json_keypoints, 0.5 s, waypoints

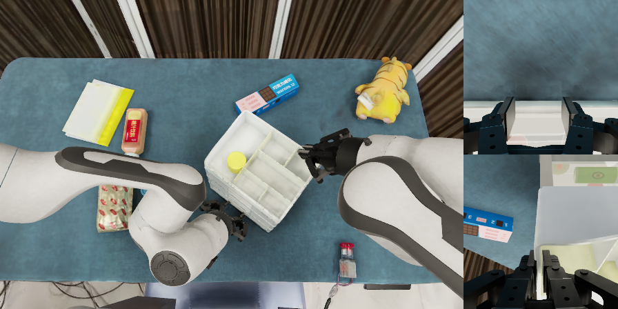R 433 -157 242, 36 53 -77, -83 55 0, 5. L 332 -4 27, 46 -29 -84, 55 83 1, 41. Camera 192 -17 845, 35 3 -94, 7 -100 -1
{"right": {"points": [390.7, -221.1, 334.4, 443.8, -164.4, 242.2, 423.0, -150.6, 242.1]}, "left": {"points": [276.1, 31.2, 127.2, 348.6, 21.5, 27.3, 314.8, -29.5, 26.5]}}

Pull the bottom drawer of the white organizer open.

{"right": {"points": [391.7, -220.2, 333.1, 442.0, -162.3, 240.3, 425.3, -151.2, 240.2]}, "left": {"points": [279.9, 24.9, 127.6, 364.9, 30.7, 28.1, 306.3, -56.5, 28.5]}}
